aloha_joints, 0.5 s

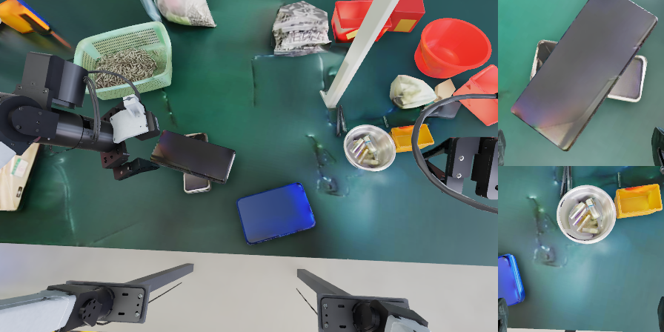R joints -12 78 98 -84 -7 -12, 278 -346 309, 47 3 -88, 4 -100 -1, 98. L joints -8 94 79 -58 24 58, 344 192 167, 22 -44 -87, -93 -35 -6, 98. Camera 152 -50 619, 32 4 -95, 4 -100 -2
[-0.143, 1.635, 1.385, -1.014, 0.414, 1.015, 1.00, -0.205, 1.353, 1.715, -1.461, -0.125, -0.216, 1.00]

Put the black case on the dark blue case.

[-0.207, 1.811, 1.479, -1.000, 0.513, 1.265, 1.00, -0.205, 1.353, 1.715, -1.461, -0.125, -0.216, 1.00]
